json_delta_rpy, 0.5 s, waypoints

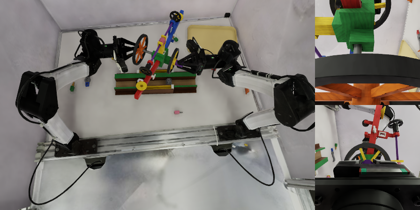R 252 -116 281, 0 100 2, 0 -2 100, 21. L 351 57 275, 1 -100 -4, -1 4 -100, 26. Camera -145 5 885, 36 -2 -93, -9 -100 -2

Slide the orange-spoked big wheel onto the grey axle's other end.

{"right": {"position": {"x": 0.2, "y": -0.1, "z": 0.1}, "grip": 0.00}, "left": {"position": {"x": -1.8, "y": 1.4, "z": 8.3}, "rotation": {"roll": -0.4, "pitch": -1.1, "yaw": 0.6}, "grip": 0.00}}
